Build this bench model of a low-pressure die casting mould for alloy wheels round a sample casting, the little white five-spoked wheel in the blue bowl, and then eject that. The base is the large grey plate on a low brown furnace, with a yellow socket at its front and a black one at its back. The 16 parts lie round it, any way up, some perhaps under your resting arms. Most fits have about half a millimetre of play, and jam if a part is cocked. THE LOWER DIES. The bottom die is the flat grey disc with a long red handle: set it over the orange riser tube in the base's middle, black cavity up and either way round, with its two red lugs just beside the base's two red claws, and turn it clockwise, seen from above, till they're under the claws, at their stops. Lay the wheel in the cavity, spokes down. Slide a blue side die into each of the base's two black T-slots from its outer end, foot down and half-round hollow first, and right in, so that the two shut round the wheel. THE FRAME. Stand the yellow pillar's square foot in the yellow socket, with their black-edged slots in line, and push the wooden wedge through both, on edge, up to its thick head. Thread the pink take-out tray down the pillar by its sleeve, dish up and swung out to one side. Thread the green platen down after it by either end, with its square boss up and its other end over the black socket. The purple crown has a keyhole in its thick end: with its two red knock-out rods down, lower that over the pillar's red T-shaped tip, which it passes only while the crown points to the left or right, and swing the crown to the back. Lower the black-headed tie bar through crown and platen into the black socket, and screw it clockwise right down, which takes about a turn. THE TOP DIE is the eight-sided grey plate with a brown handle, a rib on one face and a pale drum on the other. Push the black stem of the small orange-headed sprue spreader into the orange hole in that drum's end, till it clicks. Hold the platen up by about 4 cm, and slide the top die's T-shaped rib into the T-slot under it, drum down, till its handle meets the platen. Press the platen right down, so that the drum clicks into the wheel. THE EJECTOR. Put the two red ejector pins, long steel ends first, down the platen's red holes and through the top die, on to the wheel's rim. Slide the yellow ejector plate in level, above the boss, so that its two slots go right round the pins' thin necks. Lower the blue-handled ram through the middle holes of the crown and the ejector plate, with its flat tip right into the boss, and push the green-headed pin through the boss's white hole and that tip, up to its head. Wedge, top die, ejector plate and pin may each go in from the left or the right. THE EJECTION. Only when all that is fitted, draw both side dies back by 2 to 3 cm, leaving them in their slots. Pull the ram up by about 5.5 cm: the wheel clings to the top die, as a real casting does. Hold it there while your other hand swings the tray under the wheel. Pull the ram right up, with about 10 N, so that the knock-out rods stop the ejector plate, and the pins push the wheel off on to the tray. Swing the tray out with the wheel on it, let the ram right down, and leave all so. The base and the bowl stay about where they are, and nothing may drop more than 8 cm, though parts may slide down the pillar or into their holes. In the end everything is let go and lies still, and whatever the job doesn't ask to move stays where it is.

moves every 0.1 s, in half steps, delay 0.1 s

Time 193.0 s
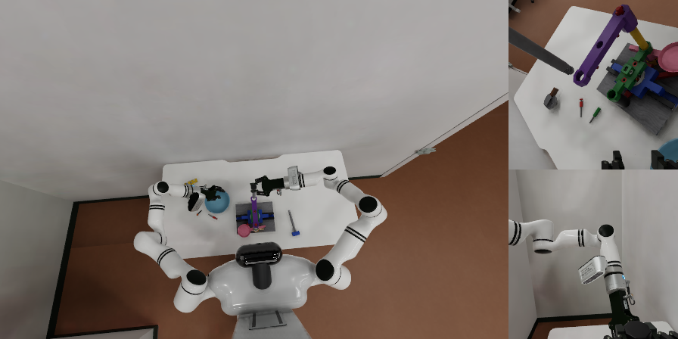C569 R499746321404526492491499600026e603696289 L458793327566573514448559439037e405732263

hold
R498510500498496500490
R494522499498494500490
R494526495
R497522494
R500514498
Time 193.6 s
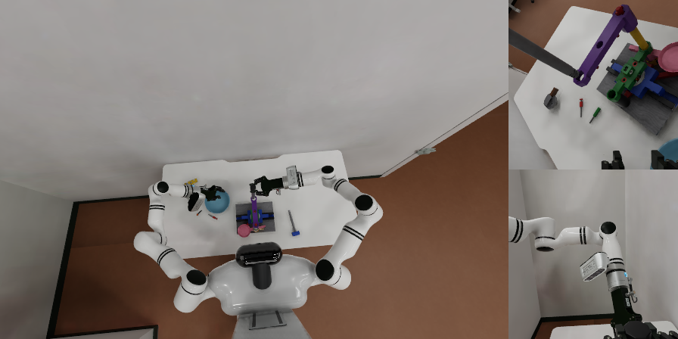C569 R499749321404526489489500599026e601699291 L458793327566573514448559439037e405732263

R502514500
R502514500
R500516496
R500516498
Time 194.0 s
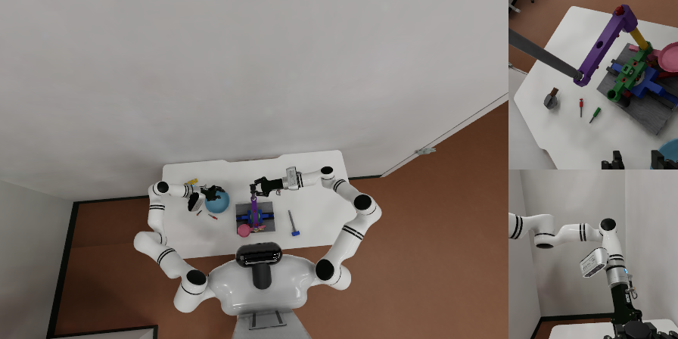C569 R499751321404526489489500599026e601701292 L458793327566573514448559439037e405732263

R500518500
R500514500
R500508498
R502504498
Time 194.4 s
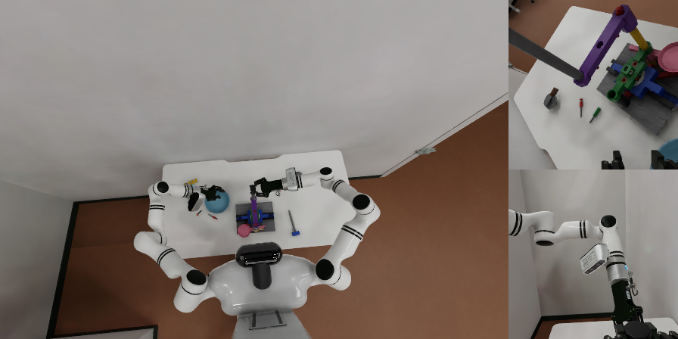C569 R499753321404526489489500599026e600702292 L458793327566573514448559439037e405732263

hold
hold
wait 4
R500518502
R500536502
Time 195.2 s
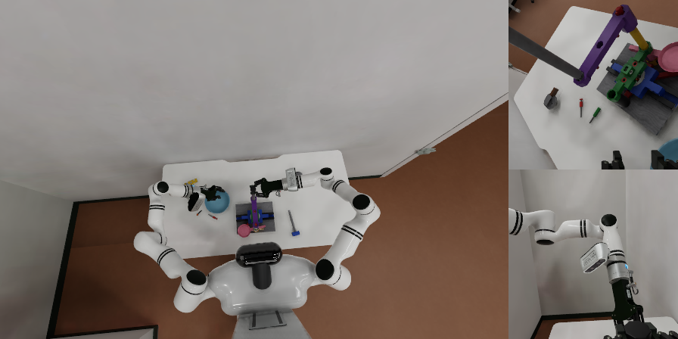C569 R499754321404526489489500599026e600703292 L458793327566573514448559439037e405732263

R500552500
R498554498
R498556498
R498556498
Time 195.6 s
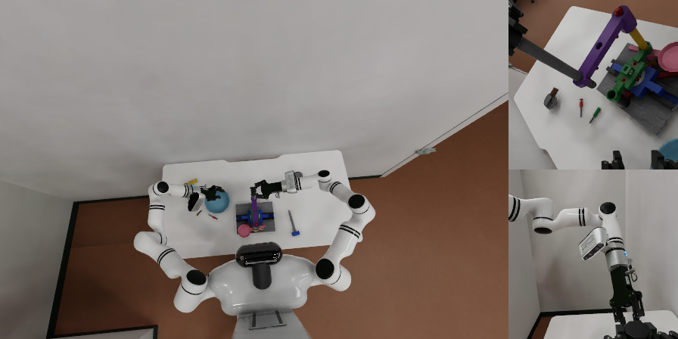C569 R499765321404526489489500599026e599710294 L458793327566573514448559439037e405732263

R498556496
R498554496
R498546496
R496538496
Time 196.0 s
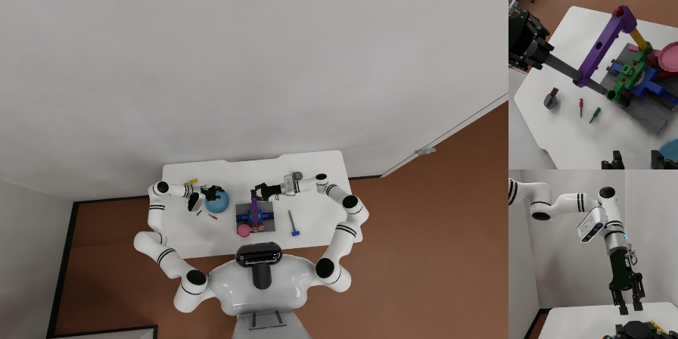C569 R499776321404527490489500599026e597718294 L458793327566573514448559439037e405732263

R496528496
R496524496
R498522498
R498522498
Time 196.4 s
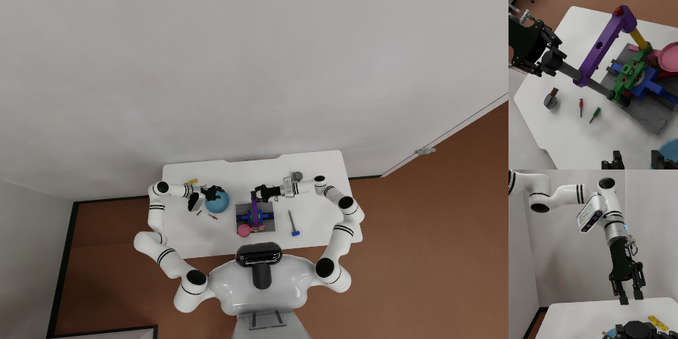C569 R499781321404526490489500599026e595723295 L458793327566573514448559439037e405732263

R498514496
R498512498
R498514498
R498516498
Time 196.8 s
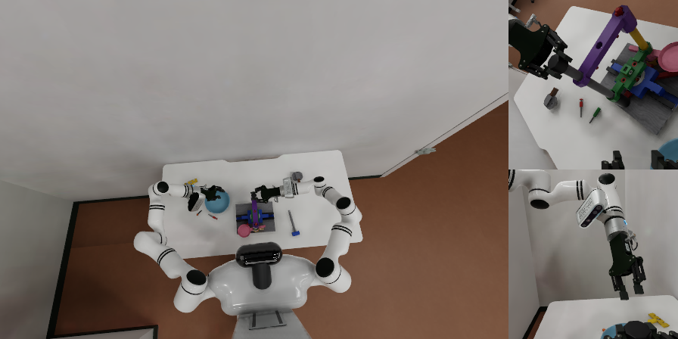C569 R499784321404526489489500599026e594726295 L458793327566573514448559439038e405732263

R498516498
R498516498
R498516498
R498508498
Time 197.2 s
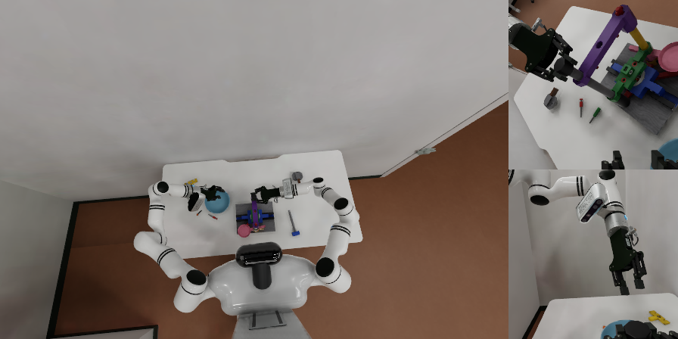C569 R499787321404526489489500599026e593728294 L458793327566573514448559439038e405732263

hold
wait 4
R500500500500498500514
R500500500500498500512
R498500500500500500510
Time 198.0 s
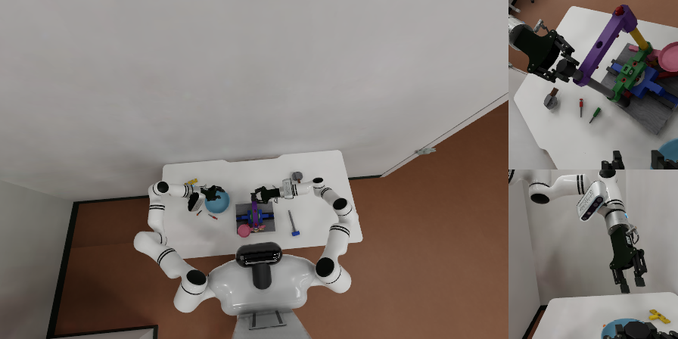C569 R499788321404526489488500599036e592729294 L458793327566573514448559439038e405732263

hold
hold
R502500504
hold
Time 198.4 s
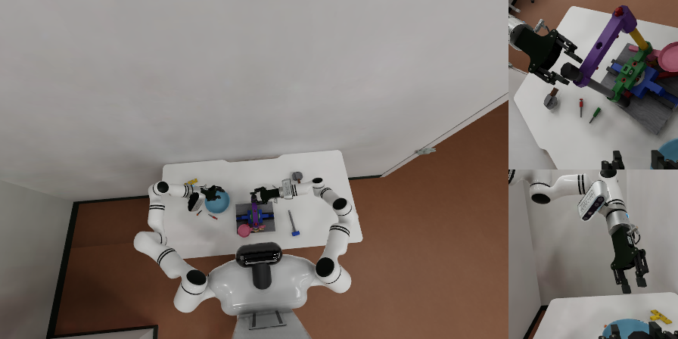C569 R499788321404526489488500599036e592729294 L458793327566573514448559439038e405732263

hold
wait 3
R520494502
R540488504
R552488507500500496500
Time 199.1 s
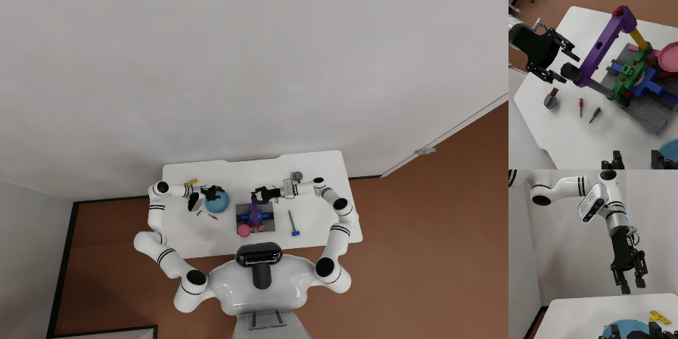C569 R501786321404526489488500599036e593728294 L458793327566573514448559439038e405732263

R554490505
R534488505499500490500
R514492501498502482500
R498484502499502472500
